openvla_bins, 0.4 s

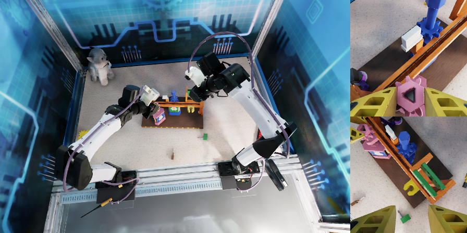R 89 -101 809, -36 11 93, 64 -69 33, 28. L -101 -58 929, 55 -17 82, 70 63 -33, 23. Camera 982, -2 -47 -89

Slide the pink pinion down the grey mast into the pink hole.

128 128 128 128 128 128 78 128 131 133 128 128 128 0
